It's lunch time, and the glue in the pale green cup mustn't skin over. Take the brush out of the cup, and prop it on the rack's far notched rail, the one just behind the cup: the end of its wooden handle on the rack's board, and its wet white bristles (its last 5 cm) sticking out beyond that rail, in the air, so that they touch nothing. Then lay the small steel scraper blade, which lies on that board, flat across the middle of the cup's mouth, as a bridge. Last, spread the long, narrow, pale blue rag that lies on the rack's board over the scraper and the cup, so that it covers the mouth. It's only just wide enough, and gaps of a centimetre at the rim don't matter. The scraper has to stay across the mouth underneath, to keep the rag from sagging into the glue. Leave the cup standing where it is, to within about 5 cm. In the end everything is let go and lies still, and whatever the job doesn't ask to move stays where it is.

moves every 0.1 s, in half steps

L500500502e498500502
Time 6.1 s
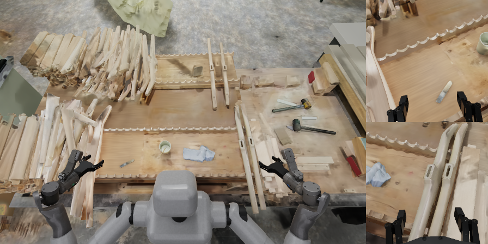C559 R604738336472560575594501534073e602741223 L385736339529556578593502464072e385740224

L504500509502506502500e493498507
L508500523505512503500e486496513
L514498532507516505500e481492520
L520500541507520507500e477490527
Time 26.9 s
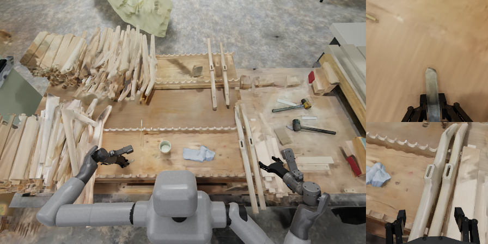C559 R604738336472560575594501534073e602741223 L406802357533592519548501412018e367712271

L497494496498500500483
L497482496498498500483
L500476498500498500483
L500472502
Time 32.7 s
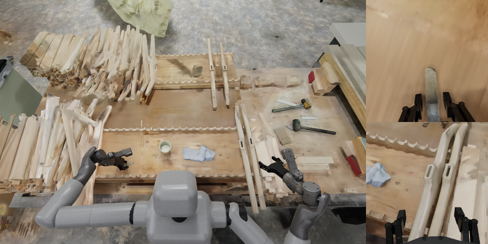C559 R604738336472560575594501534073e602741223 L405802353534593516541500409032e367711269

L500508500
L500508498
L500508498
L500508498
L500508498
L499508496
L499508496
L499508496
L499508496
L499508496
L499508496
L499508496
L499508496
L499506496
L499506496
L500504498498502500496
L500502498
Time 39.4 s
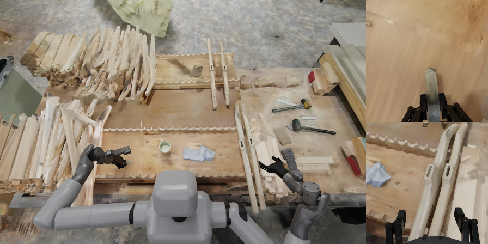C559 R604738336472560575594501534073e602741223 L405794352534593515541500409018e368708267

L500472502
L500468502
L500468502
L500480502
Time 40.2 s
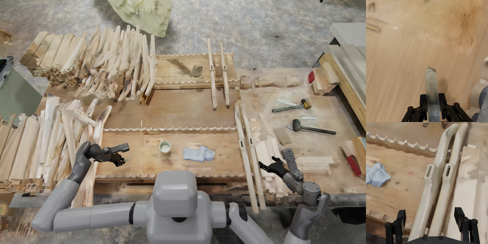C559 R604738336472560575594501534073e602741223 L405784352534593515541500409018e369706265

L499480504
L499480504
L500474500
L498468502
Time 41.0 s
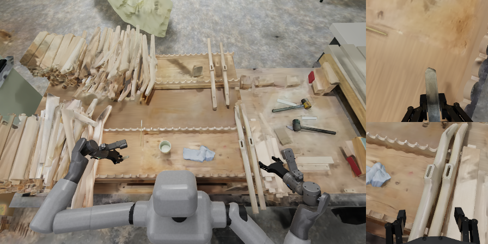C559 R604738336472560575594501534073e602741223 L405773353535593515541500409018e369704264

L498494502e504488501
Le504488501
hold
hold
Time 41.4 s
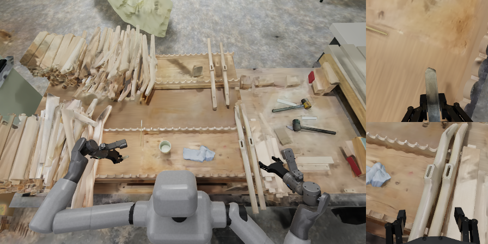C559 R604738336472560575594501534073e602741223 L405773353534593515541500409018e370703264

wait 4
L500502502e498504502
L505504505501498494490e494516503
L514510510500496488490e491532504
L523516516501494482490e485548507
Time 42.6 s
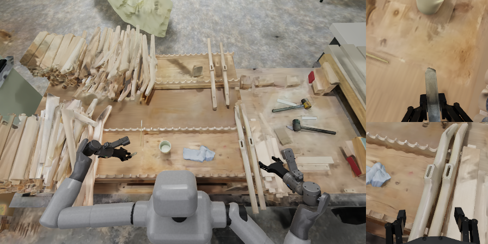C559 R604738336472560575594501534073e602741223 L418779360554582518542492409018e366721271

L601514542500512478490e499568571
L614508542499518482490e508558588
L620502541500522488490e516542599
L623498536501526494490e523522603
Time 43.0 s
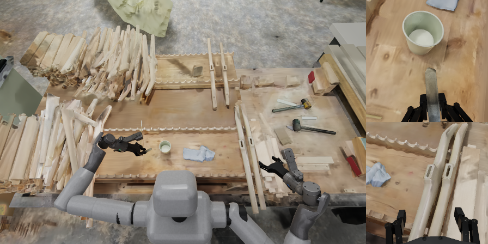C559 R604738336472560575594501534073e602741223 L441781368565575509528487405018e368731288

L617494529503528504490e532500608
L606492523504526511490e540482604
L593490521505526517490e545464597
L575492519506524523490e549450588
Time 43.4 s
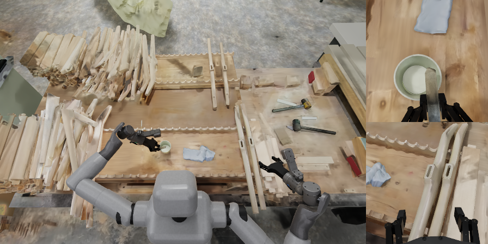C559 R604738336472560575594501534073e602741223 L462780372559580499511490401018e376727308

L554494518509520527490e548440574
L536494518509516527490e548438558
L522494518509512527490e543440545
L512492518509508525490e536448532
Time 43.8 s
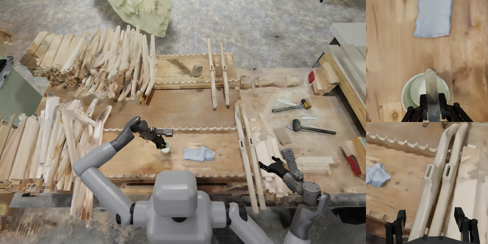C559 R604738336472560575594501534073e602741223 L469780376543590498501497400018e385716320

L505494515508506519490e528460519
L500496510506504511490e516474509
L497498505e504488501
hold
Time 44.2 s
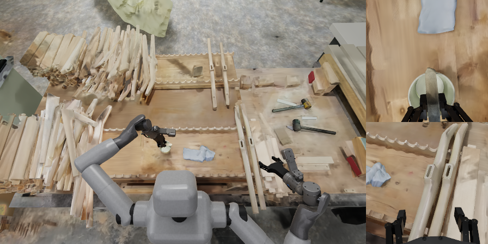C559 R604738336472560575594501534073e602741223 L469779377537593500499500400018e388712322

hold
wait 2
L502504500
L502510502
L504516499
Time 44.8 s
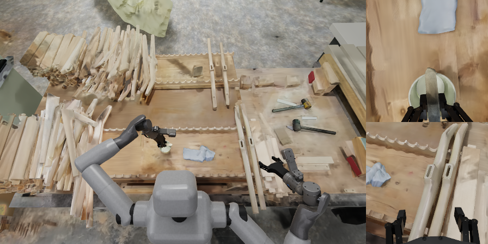C559 R604738336472560575594501534073e602741223 L470780378537593501499501400018e388712322

L504522499
L502520500
L502516498
L500512500e504490501
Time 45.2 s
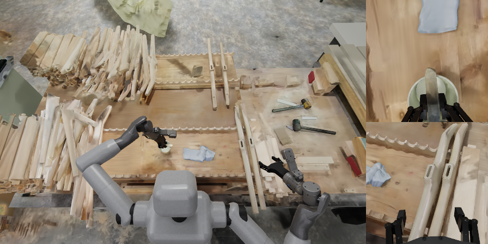C559 R604738336472560575594501534073e602741223 L470783378537593500499501400018e388713323

L500508500e504488501
L498502500500500500517
L500500500500500500517
L498500500498498500513
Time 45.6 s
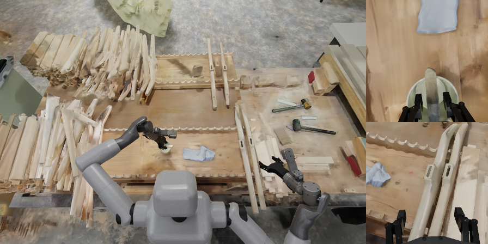C559 R604738336472560575594501534073e602741223 L470784378537593500499501400032e389711323

hold
hold
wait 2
L500488500
L500476500
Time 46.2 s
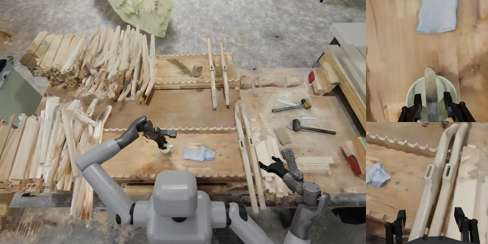C559 R604738336472560575594501534073e602741223 L470782377537593499499499400033e389711323

L500470502
L503470504
L503470504
L500468502
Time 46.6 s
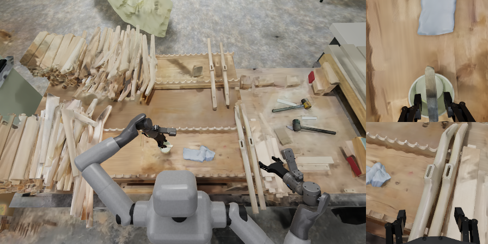C559 R604738336472560575594501534073e602741223 L470777377537593499499499400033e389708322

L500480502e501480494
L500492502e501484496
hold
hold
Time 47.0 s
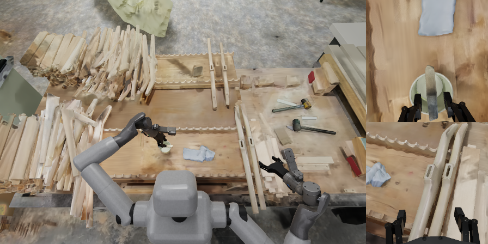C559 R604738336472560575594501534073e602741223 L470775378537593499500500400033e390706322

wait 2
L508500499504508501500
L513500495507516503500
L521502492509526504500
L525504491511530506500
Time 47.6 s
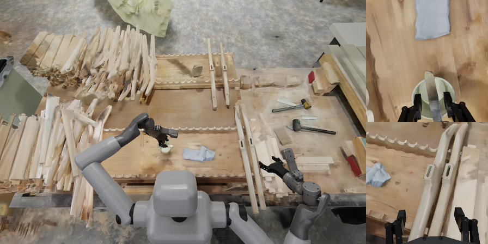C559 R604738336472560575594501534073e602741223 L473775377535594500486505401033e391705323

L519502490509522504500
L519502490509522504500e517474505
L523502492511528506500e523468506
L517502493509522506500
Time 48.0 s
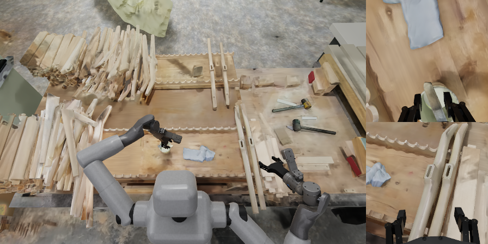C559 R604738336472560575594501534073e602741223 L477776375532595501468512406033e395701325

L517502493509522506500
L523504492512528508500
L519502490507522505500
L517502493507522505500
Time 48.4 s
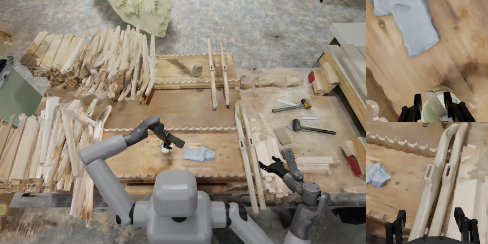C559 R604738336472560575594501534073e602741223 L481776374528596502452516414033e398698326

L521502494511528506500e525472503
L519502490509522504500e522470500
L515504493509522506500
L521506492512530508500
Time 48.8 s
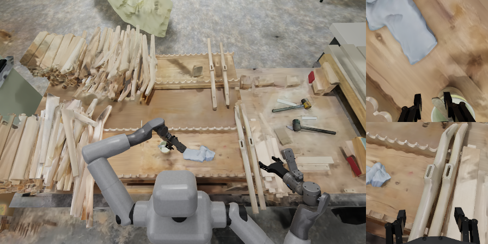C559 R604738336472560575594501534073e602741223 L485777373525597505437520425033e402695327

L519506492509522504500
L515512493507518503500
L515520495509522504500
L517526491509524506500e523488506
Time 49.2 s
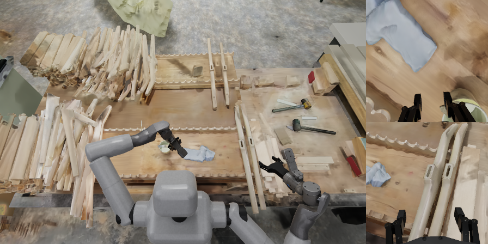C559 R604738336472560575594501534073e602741223 L489779372523597507425523438033e406694328

L509516492505514503500e516486501
L505514495505512503500
L511520496507518505500
L515526491507522507500
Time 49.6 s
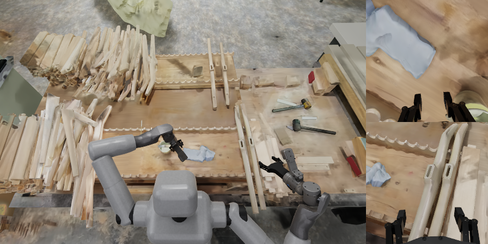C559 R604738336472560575594501534073e602741223 L491783371521597510417523449033e409692329

L511522494505516503500
L509520494505514503500
L509520494507516503500
L511520492505516503500
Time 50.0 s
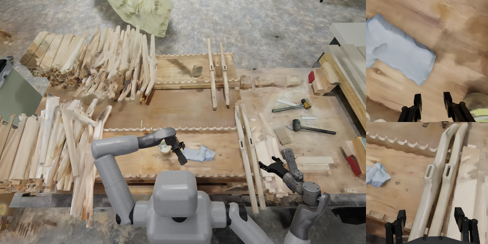C559 R604738336472560575594501534073e602741223 L493786371521597512412524460033e411693330

L509518492503514504500
L509516494505512503500
L507516497505512503500
L505514495503510504500
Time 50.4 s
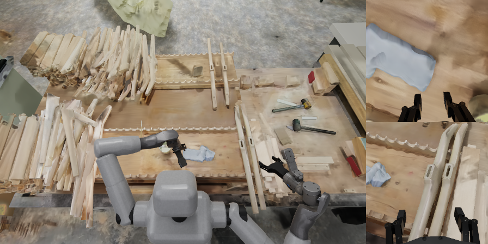C559 R604738336472560575594501534073e602741223 L495789370520597513408523468033e413693331

L505514495502510502500
L505512495502510502500
L505512495502508502500
L506510497502506502500
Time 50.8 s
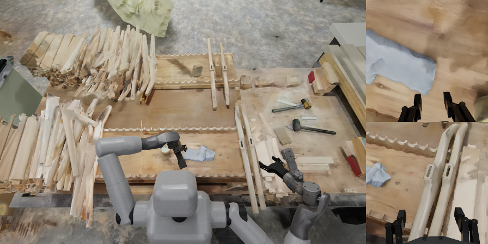C559 R604738336472560575594501534073e602741223 L496791370519597515406523474033e415693332

L503510495502506502500
L503508495502506502500
L503508495500506502500
L504508497500506502500
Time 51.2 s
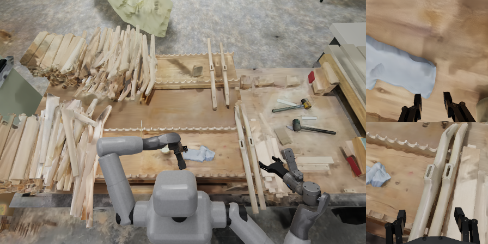C559 R604738336472560575594501534073e602741223 L497792369519597515405522479033e416693333

L502506500
L502506500502502500500
L504506499502504502500
L503508495500506502500
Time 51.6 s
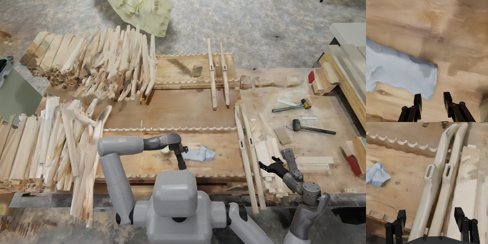C559 R604738336472560575594501534073e602741223 L497793369519597516404522482033e416693333

L504508497502506502500
L502508500
L501508496500504502500
L502508498502506502500
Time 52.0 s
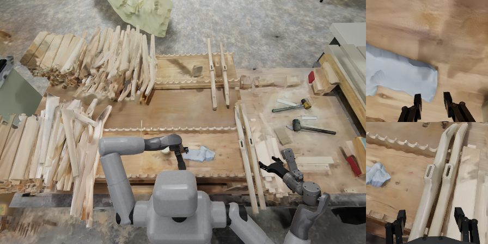C559 R604738336472560575594501534073e602741223 L498794369519597517403521485033e417693333

L504506497
L501504496
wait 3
Re500502500
R499504504500498500500e500504502
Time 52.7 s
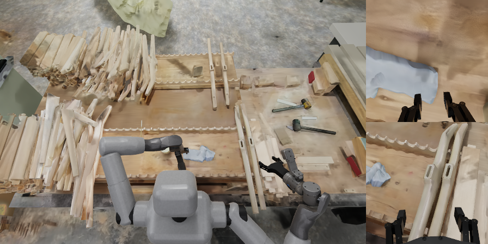C559 R604738336472560575594501534073e602742223 L498795368518597517403521486033e418694333

R496506509502496502500e501510506
R492510512505494503500e502516510
R493512516505494503500e502522512
R490516520507492503500e505526517
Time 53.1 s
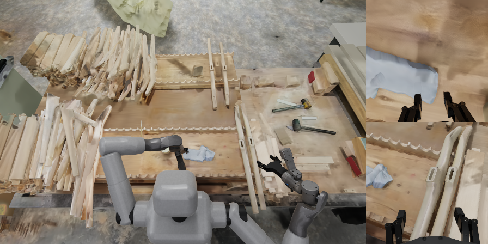C559 R603740338469558576593501537073e603744225 L498795368518597517403521486033e418694333

R482518526509488502500e506530521
R479520528509486504500e507532525
R474520533509484504500e508532531
R468520536509484502500e509534535
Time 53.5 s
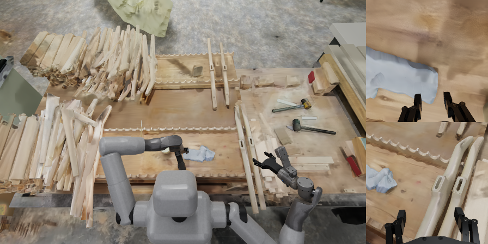C559 R599744344461552576589500546073e604750230 L498795368518597517403521486033e418694333

R459520540511480502500e507536539
R451520544513478502500e508538543
R448520546513476502500e507536548
R440516548514474499500e508534551
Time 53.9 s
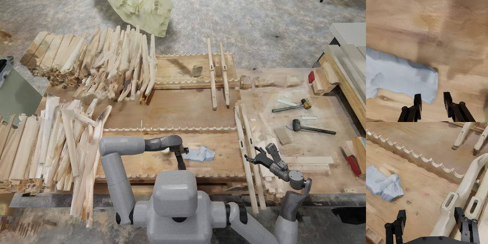C559 R588749354448546572580496560073e606758240 L498795368518597517403521486033e418694333

R432514547516472497500e508532555
R423514547515470495500e507530560
R417512544515468495500e508526564
R410508541517466493500e507522568
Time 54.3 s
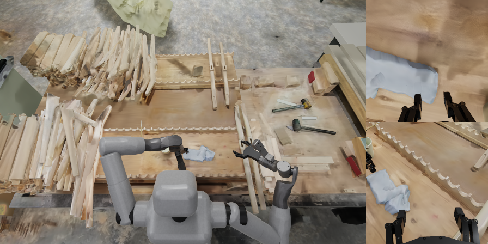C559 R575752362436541565567487573073e607764250 L498795368518597517403521486033e418694333

R408508540518466488500e507518570
R405508534518466486500e507512572
R404508528520464486500e507506572
R402508522519462484500e507500572
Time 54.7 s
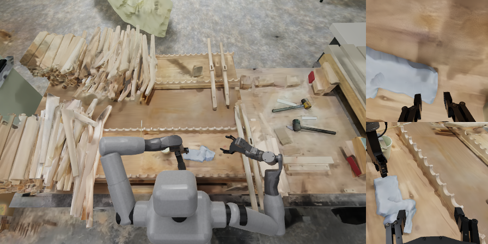C559 R553755369424540551541468585073e608766265 L498795368518597517403521486033e418694333

R406512518519462480500e508494574
R408512511520462478500e507488572
R414516506520462476500e507482568
R421522501520464474500e506476566
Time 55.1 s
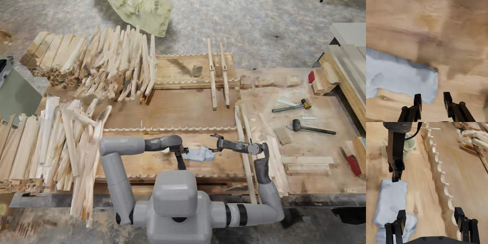C559 R535759371419547536511452587073e610764280 L498795368518597517403521486033e418694333

R430526497519464472500e505472562
R440530495521464470500e505468560
R450534493521466470500e506464556
R462540491518466468500e505460550
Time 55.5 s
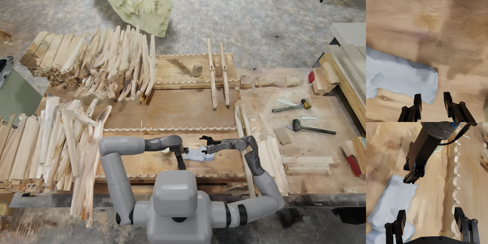C559 R523766370423559523478441577073e611757291 L498795368518597517403521486033e418694333

R474542493516468468500e505458546
R487544494516470466500e506456542
R499546496516472466500e505456536
R509544496514474467500e506456529
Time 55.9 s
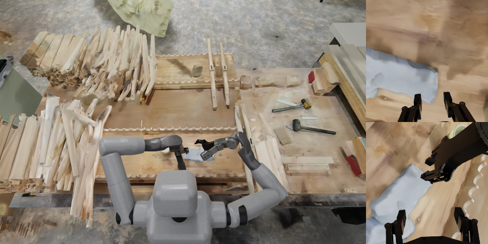C559 R521776368435574515448441562073e612749299 L498795368518597517403521486033e418694333

R520544498512476467500e505454526
R528542499510476468500e504454522
R537540501511478470500e505456517
R541538502509480470500e505458513
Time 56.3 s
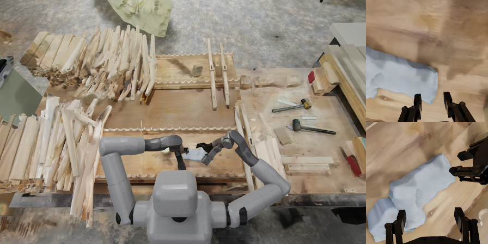C559 R526785367451586511426451547073e613740303 L498795368518597517403521486033e418694333

R545534504507484472500e504462511
R548530505507484474500e503464507
R552526505505486475500e505466503
R550522505504488477500e503468504
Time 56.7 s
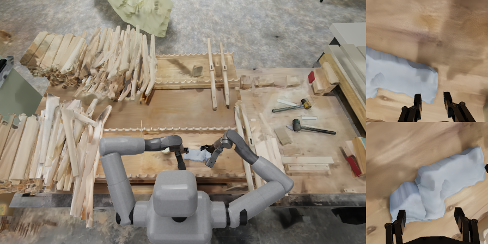C559 R536791368466593510414464536073e614733305 L498795368518597517403521486033e418694333

R548518505504490479500e504472501
R545514504505492481500e504476499
R541512502503492483500e504478497
R535510502502494487500e502482500
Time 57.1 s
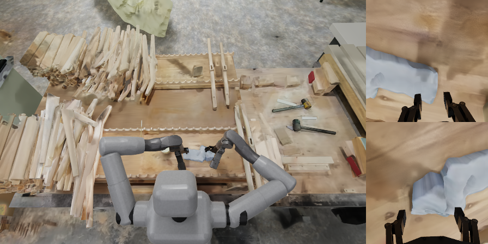C559 R544794368477597511408475529073e614729305 L498795368518597517403521486033e418694333

R529506503500496490500e502486498
R521504502501498494500e502490500
R513502504e500494500
R506502501e500498500
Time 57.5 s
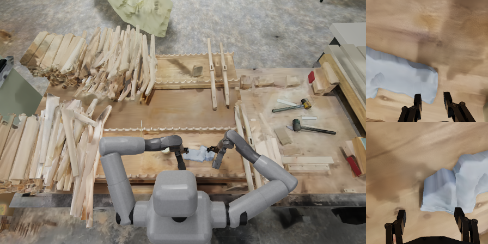C559 R547795368481597511406478528073e614727304 L498795368518597517403521486033e418694333

hold
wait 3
R502502500500500498494 L500504500
R500504500500500498494 L500506500
R498508500500500500482 L500510498
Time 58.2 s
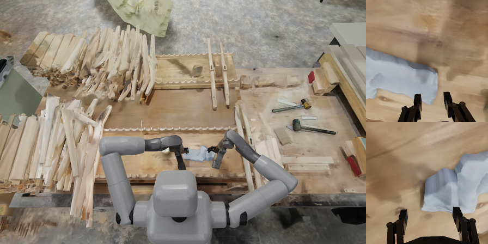C559 R548796369481598511406479528065e614727304 L498796369519597517403521486033e418694334

R498512498500500500485e499484504 L500512498
R498510498500500500491e499480504 L500510498
R500506502500500498485 L500508498
R498508500500500498487 L502508498
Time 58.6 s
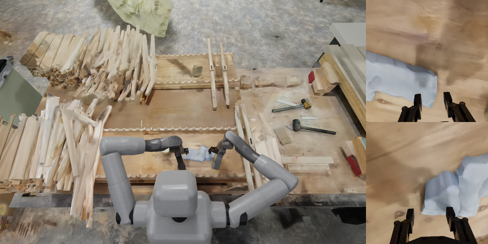C559 R547798368481598511406479528045e614725305 L498797368519597517403521486034e418695334

R498508500500500500492 L502510498
R498508498500500500494 L500510498
R500510498500500500495e498484502 L500510498
R500510498e498480502 L500508498500502500500
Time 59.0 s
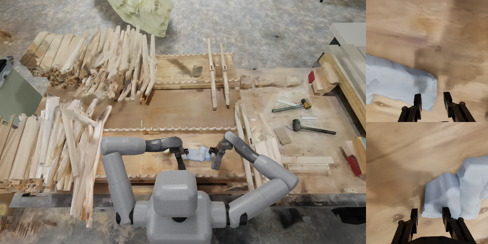C559 R547799369481597511406478528037e614724305 L498799368519597517403521486034e418695335

R502506498 L502508498
R500508498 L500508498
R500510498 L500508498
R500510498 L500506498
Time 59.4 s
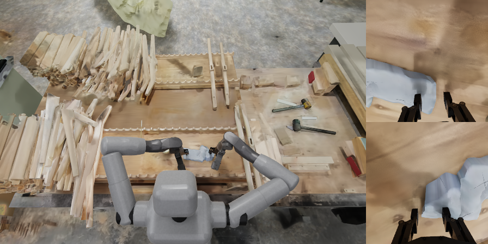C559 R547800369481597512406478527036e614722305 L498800368519597517403521487034e418696335

R501512496 L500506500
R501510496e497486505 L500506500
R501510496498502498494e497484505 L500506500
R502508498498500498494 L502506500
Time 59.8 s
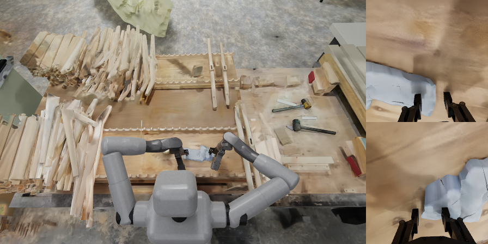C559 R547801369481597511406478528033e614721306 L498801368519597517403521487034e418696335

R502510498498500498489 L500506500500500500490
R504510497498500498491 L500508498498500500490
R503512495498500498487 L498508498498500502486
R503512493498500498490 L498506498498500502491
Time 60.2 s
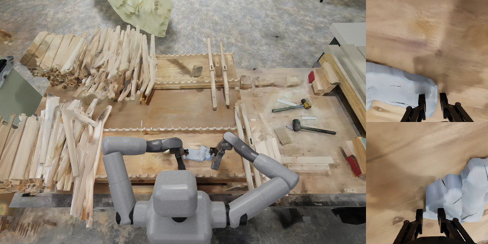C559 R547801369481598512406479528021e614720306 L498802368519597517403521487020e419697335

R501512494498500500488 L498506498500500502489
R499510494498500500491e498488502 L498506498500500500493
R499508492498500500492e496488503 L500506498498502500492
R499506494498500498495 L499504496498500500495
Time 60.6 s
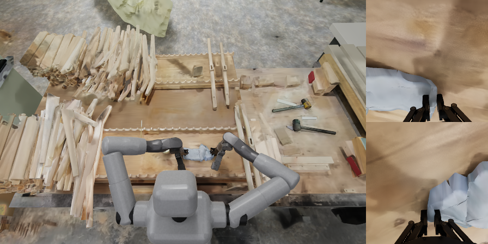C559 R548802369481598511406479528010e614719306 L498802368519597517403521487010e419697336

R497504494 L499504496
R497502496 L499502496
R499502496
hold
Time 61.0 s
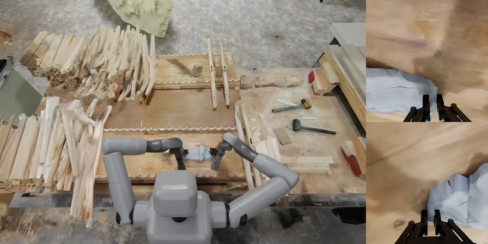C559 R547802369481598511406479528009e613719306 L498802368519597517403521487010e419697336

hold
hold
hold
hold
hold
